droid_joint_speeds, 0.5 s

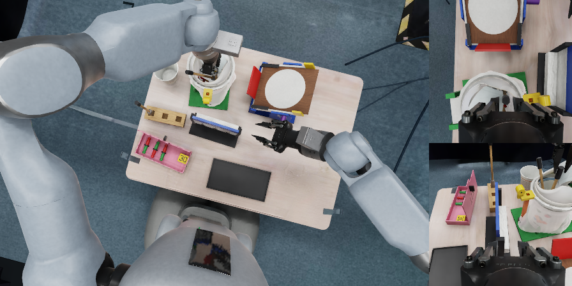R joints -6 28 -47 109 37 -24 -39, 384 -67 221, 7 67 -74, 100 -9 1, 34. L joints -58 -74 119 -82 -74 22 41, 528 98 248, 1 -14 -99, -100 0 -1, 23. Camera 273 36 1138, 4 1 -100, 26 -97 0

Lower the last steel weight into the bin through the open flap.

[0.00, 0.00, 0.00, 0.00, 0.00, 0.00, 0.00, 0.67, -0.07, 0.01, -0.01, -0.02, 0.00, 0.02, 0.05, 0.77]
